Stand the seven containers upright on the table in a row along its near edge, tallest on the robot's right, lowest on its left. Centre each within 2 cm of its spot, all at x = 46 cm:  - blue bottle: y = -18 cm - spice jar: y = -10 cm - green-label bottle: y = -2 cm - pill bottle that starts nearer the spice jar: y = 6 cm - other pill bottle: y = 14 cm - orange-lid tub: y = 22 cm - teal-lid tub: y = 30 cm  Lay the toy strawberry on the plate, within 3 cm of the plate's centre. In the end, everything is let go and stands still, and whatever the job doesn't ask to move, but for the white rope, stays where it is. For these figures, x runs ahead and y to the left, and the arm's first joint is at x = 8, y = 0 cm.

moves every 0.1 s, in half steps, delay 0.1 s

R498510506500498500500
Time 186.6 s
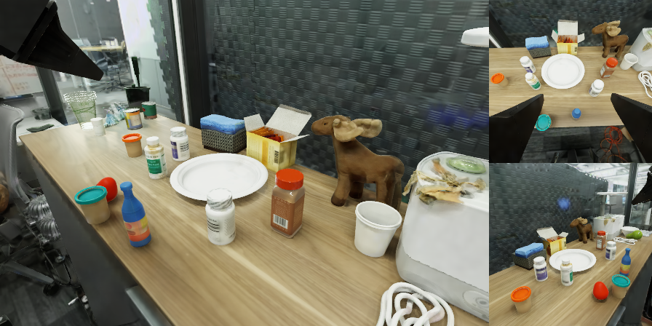C526 R453512334554564554571500430087

R491538522498492502500
R479578543494486504500
R463610555492480506500
R449634553492478508500
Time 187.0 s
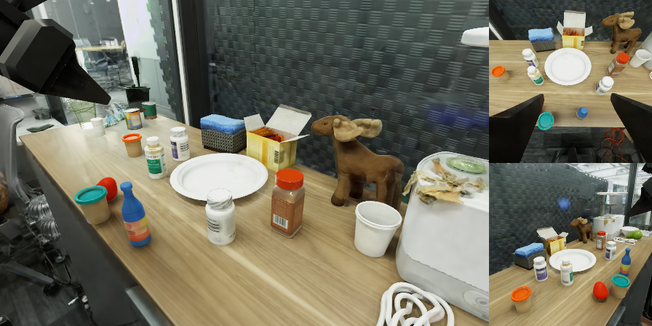C526 R449526341547568556577499436086

R437642544492476508500
R429638530490476506500
R428622516490476506500
R440594505492482504500
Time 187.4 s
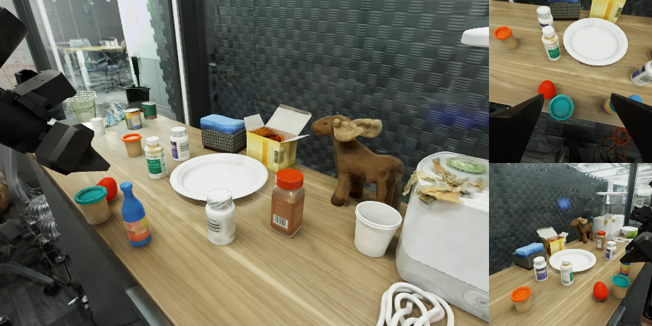C526 R437550346536573558585500448086

R462558499496490504500
R482522500
R496502502
hold
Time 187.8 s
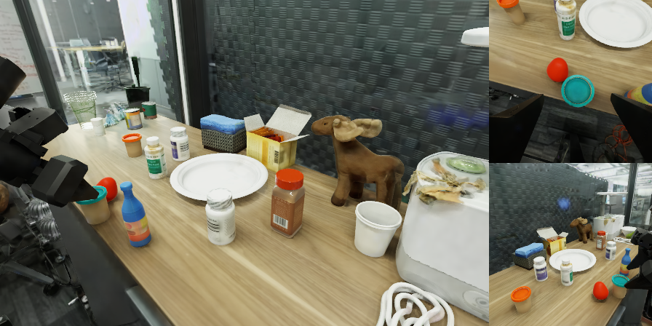C526 R430560346531575558588500453086

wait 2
R506508508502498498486
R512518512502500498486
R510518514
R508520514500500500507
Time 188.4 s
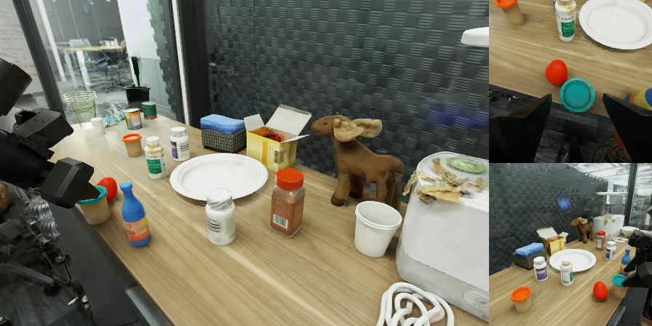C526 R432562347531574559588500453070

R508522516
R506516512
R504512508500500500489
R502510506500500500489
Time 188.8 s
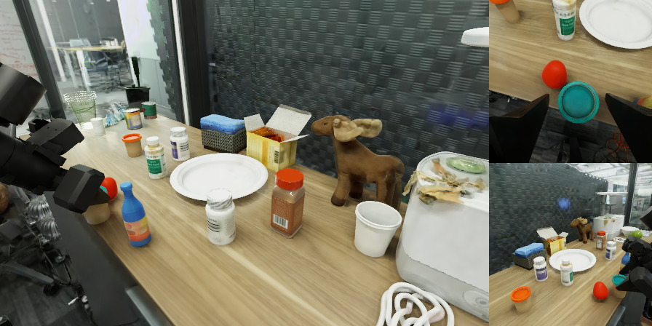C526 R433566350531575559588500453069

R502508504500500500473
R500502502500498500481
R500500500500500500486
R500502500500500500492
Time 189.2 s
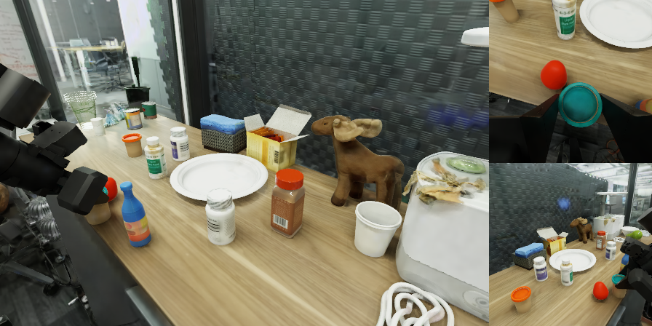C526 R433567350531574559588500453046

R500502500500500500492
R498500500500500500492
R498488500
R500476498
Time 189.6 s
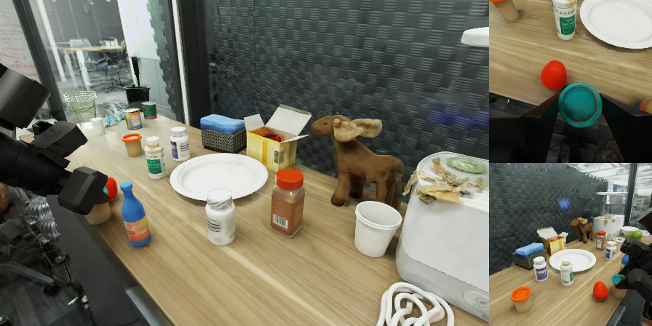C526 R433567350531574559589500454046

R500448500
R500428500
R500410500
R498406500
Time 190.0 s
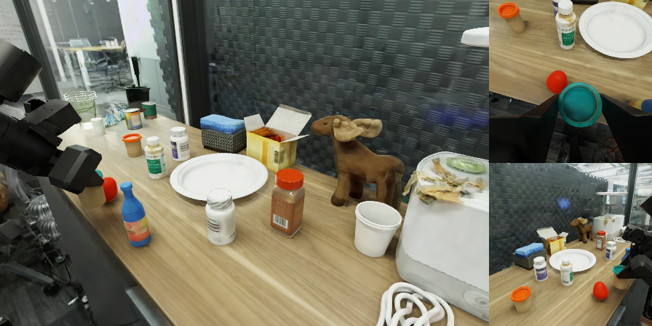C526 R433556350531575559589500454046

R498412500
R500422498
R500456500
R500484502
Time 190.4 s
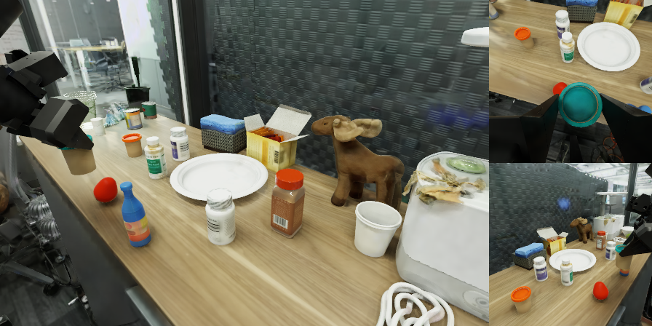C526 R433541351531575559589500454046

hold
hold
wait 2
R496502512500496500490
R481512548500488500490
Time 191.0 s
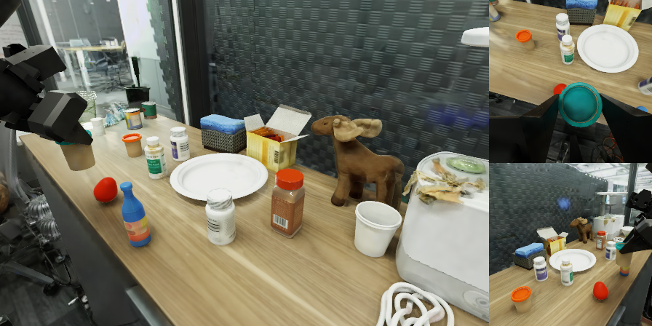C526 R433540351531575559589500454046

R460528591500478500490
R435546626500470500490
R411564640500466500490
R393574635502464500490
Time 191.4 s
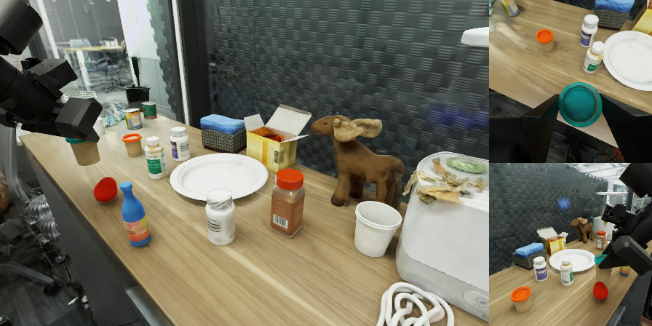C526 R421549373519575563596500472046

R387576617502466500490
R400566586500474500490
R433544552500484500490
R472520521500494500490
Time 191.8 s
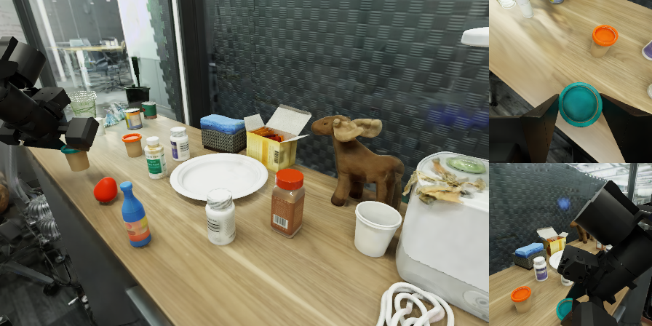C526 R403562390507575566599500489046

R498504504
hold
hold
hold
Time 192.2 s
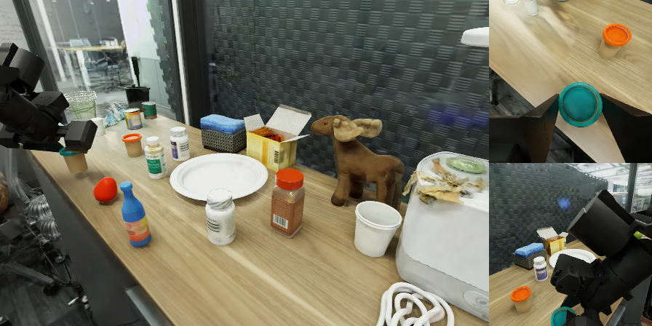C526 R401563392506575566600500491046

R500508498
R500518498
R502520498
R502516500
R500512500
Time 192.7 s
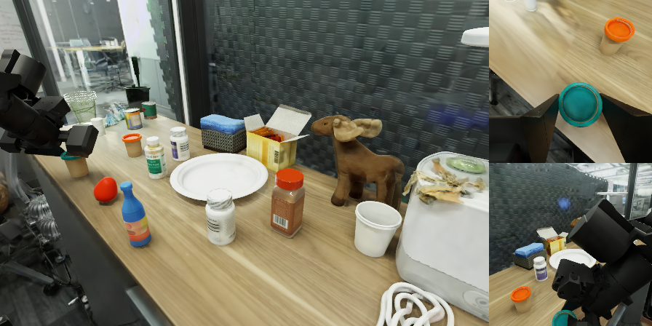C526 R402566391506575566600500490046

R498508500
R500504500500498500521
R500502500500498500521
R500502498500500500516
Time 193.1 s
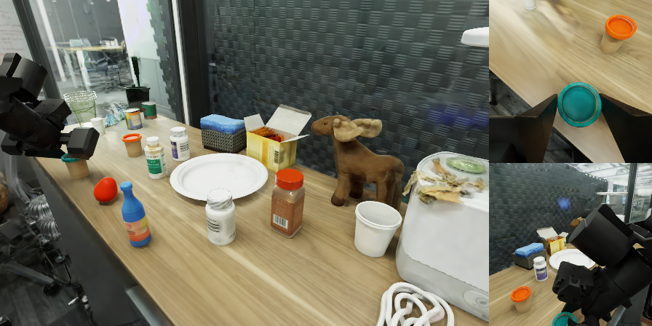C526 R402567391506575566600500491060

hold
hold
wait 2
R500488500
R502472502
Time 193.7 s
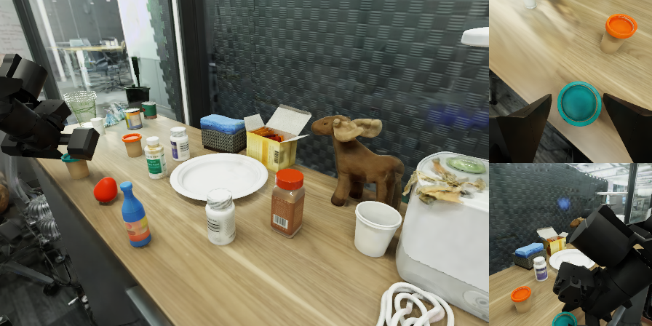C526 R402567391506575566600500491066

R505448522
R505436540
R507434556500500500507
R507444558500500500507
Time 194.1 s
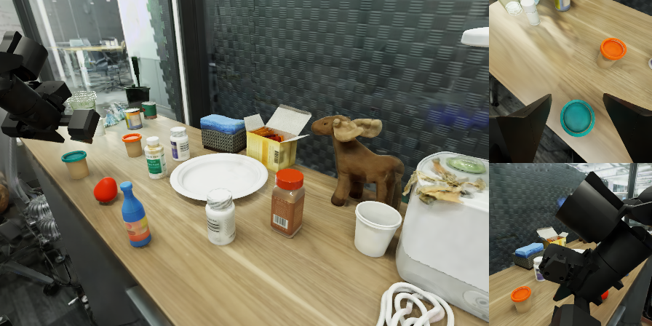C526 R402557397506575566600500491068

R507470536
R502490512
hold
hold
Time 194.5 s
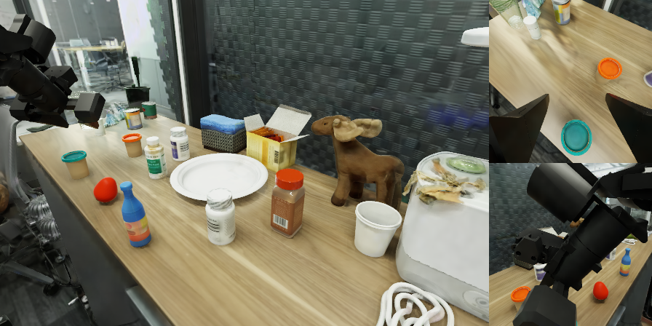C526 R403552403506575566600500491073

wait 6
R510502510500502500500
R541512533500508500500
R575522554500514500500
R596532562500518500500
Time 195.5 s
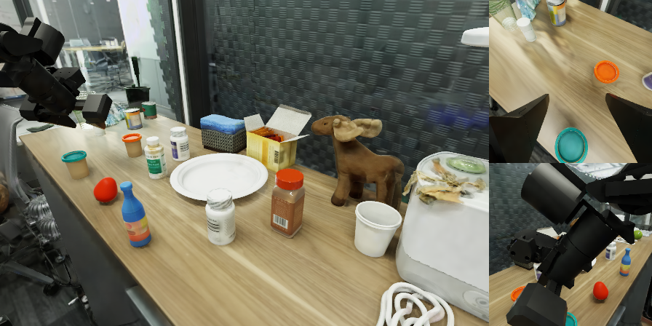C526 R408554407508575566599500488073

R593534554500516500500
R567526534500512500500
R528512515
R506502504
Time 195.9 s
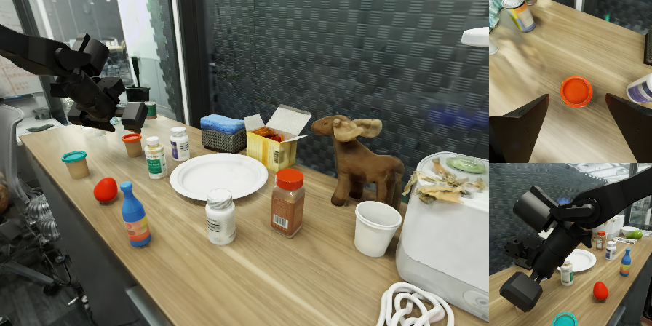C526 R424560416514575564598500478073

hold
hold
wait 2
R502508508
R504516516
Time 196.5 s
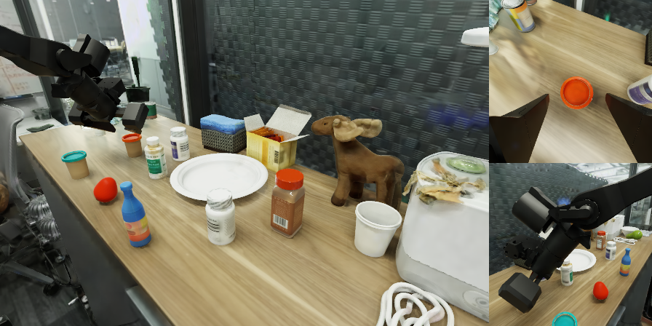C526 R423561416514575565598500478073

R504518514
R504520512
R502518514
R504516512
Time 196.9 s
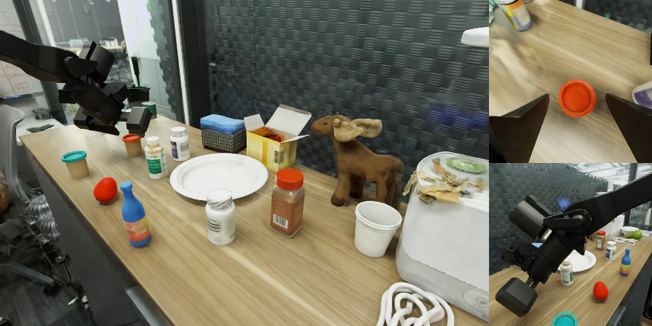C526 R424565419514575565598500478073

R502514510500500500489
R500514508500500500489
R500506506500500500473
R502502502500500500480
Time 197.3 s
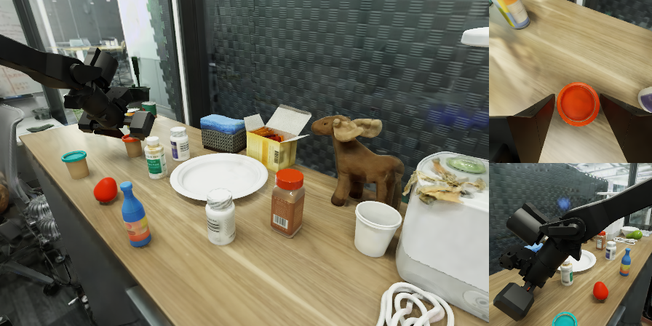C526 R424567421514575564598500478055

R500502500500500500486
R500502498500500500493
R500500500500500500493
R500500500500500500493
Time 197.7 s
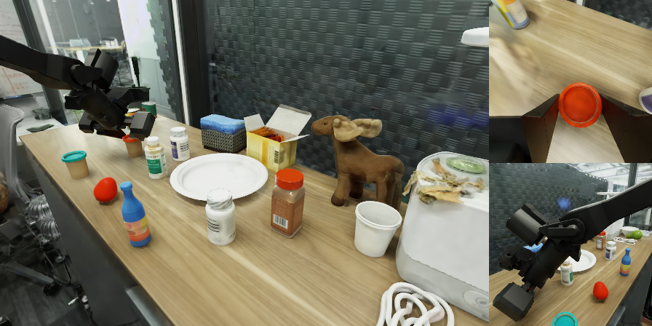C526 R424567421515575565598500478045

R500486498
R500480494
R496464480500498500490
R493456470500494500490
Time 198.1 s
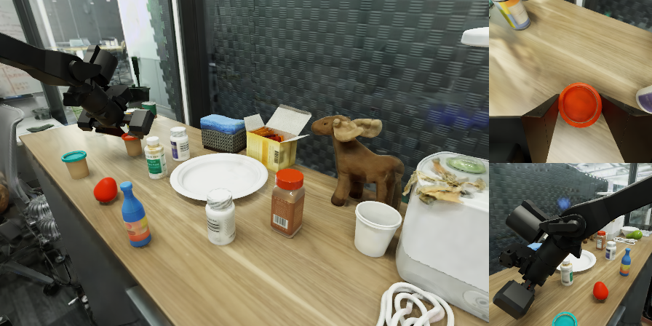C526 R424565420515575564598500478045

R493474478
R498490492
hold
hold
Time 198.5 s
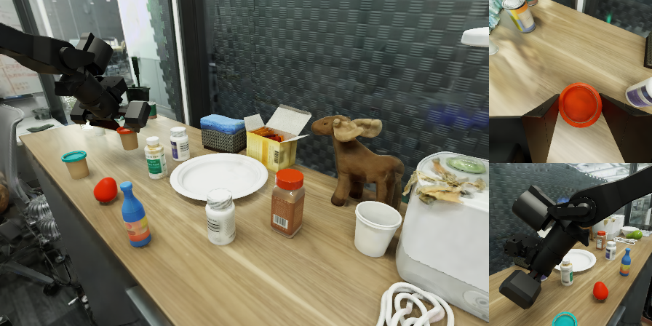C526 R424560417513575564598500480045

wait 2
R498498496
R498502484500498500490
R497500466500494500490
R495500450498490500490
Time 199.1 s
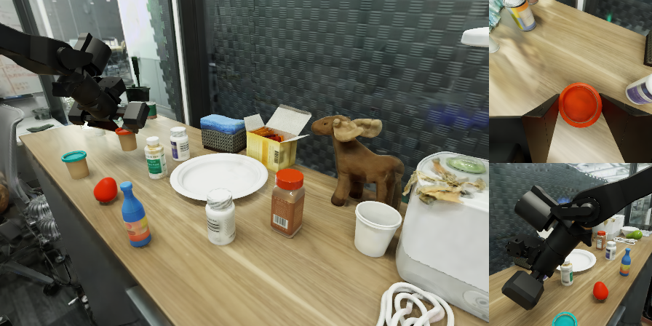C526 R423560414513575565598500481045

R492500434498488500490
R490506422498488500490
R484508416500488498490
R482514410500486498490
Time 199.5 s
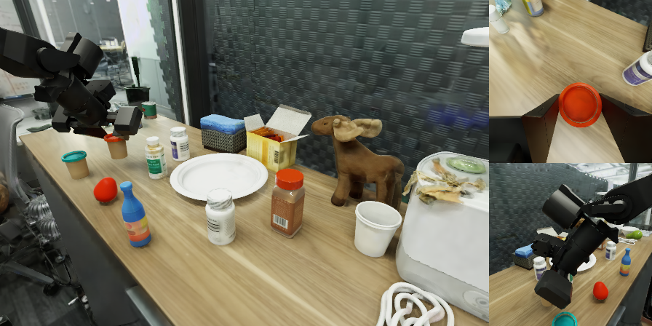C526 R422560401507576565599500489045

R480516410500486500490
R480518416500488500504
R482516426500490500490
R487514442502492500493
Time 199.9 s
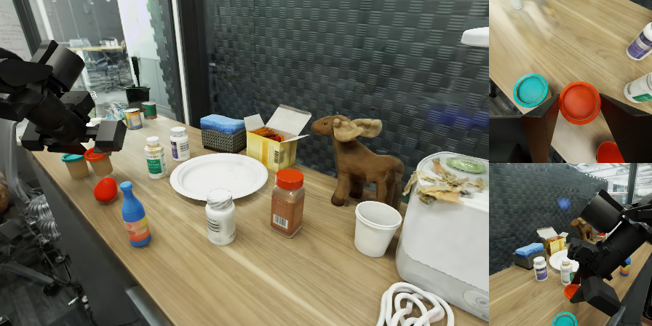C526 R418562383502576565600500497045

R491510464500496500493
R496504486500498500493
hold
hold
